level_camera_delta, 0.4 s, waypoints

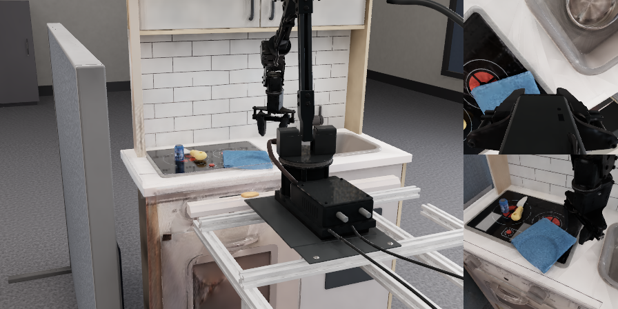R 97 324 1205, 0 100 8, 95 3 -31, 35. Camera 454, 0 30 95, 100 0 0

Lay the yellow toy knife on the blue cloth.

R407493483506432499501
